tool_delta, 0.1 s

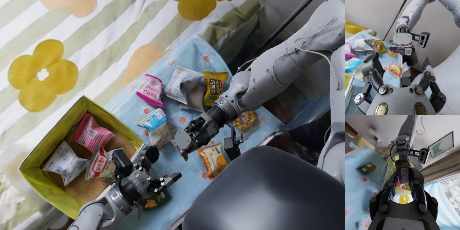R 26 924 78, -74 0 -67, -38 -82 42, 29. L -11 926 46, 75 1 66, 54 -58 -61, 104. Camera 1179, 0 98 18, 100 0 0

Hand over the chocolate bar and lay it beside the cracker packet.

R500500500500500500495 L501500513500500500501
